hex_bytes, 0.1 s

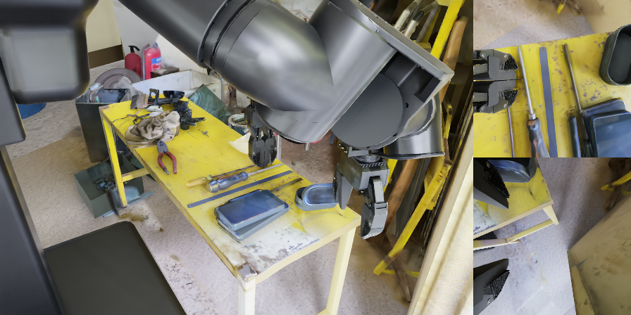R 235 489 560, 1 100 0, 19 0 -98, 81. L 75 518 859, 5 99 -13, -92 0 -40, 1. Camera 535, 0 51 86, 100 0 0

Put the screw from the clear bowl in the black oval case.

80080080080080080001480D7F57F9800800800FFF
